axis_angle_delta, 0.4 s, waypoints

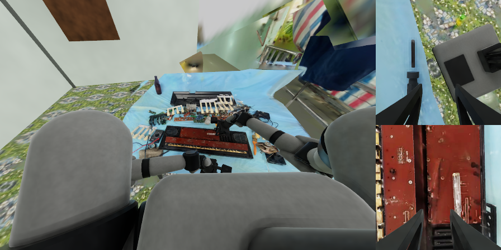R 541 -155 77, 7 42 -90, 99 -17 0, 33. L 250 -79 65, -18 -42 -89, -92 40 0, 42. Base. Camera 62 59 662, 69 -1 -72, -1 -100 0

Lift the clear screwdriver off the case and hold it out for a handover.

right position: 0.0 0.0 0.0; rotation: 0.32 -0.58 -0.74 0.1
left position: 0.0 0.0 0.0; gripper: 4.1
base: 1.9 0.1 0.4
